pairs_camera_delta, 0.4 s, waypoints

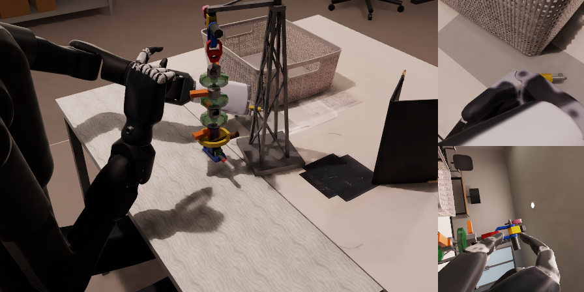R -107 -172 896, 48 -75 45, -18 -59 -79, 23, tips 6 96 170, 8 142 179, -12 101 122, -23 102 121, -37 101 123. L 58 -95 1267, 25 29 92, 92 21 -32, 4, tips 29 117 161, 30 148 164, 30 111 106, 50 114 101, 65 118 97. Camera 683, -1 -82 -58

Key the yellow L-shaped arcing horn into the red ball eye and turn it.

R: grip=+8 thumb thumb_x=+0 thumb_y=+1 thumb_z=+0 index index_x=+0 index_y=-1 index_z=+0 middle middle_x=+0 middle_y=+0 middle_z=+0 | L: position x=-37 y=-16 z=-47 rotation rx=-22.9 ry=+7.3 rz=-4.1 grip=-4 thumb thumb_x=+0 thumb_y=+0 thumb_z=+0 index index_x=+0 index_y=+0 index_z=+0 middle middle_x=+0 middle_y=+0 middle_z=+0
